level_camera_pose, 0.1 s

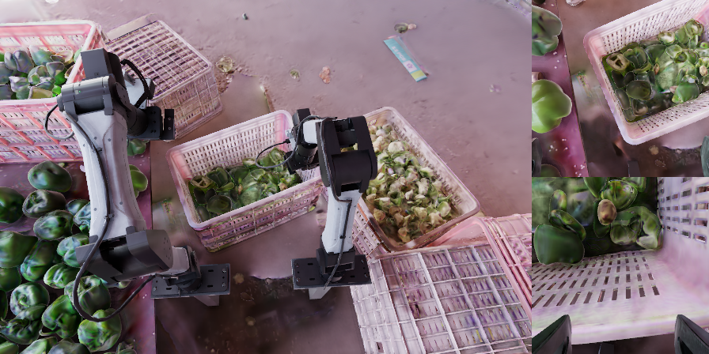R 101 859 536, -5 99 12, 95 1 31, 65. L -278 537 444, -2 88 47, 100 1 3, 98. Camera 1202, -2 86 51, 100 2 0
R525715384495599512595501531065 L430634361498588547600501503098

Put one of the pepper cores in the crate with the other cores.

R520733393497600508593500537054
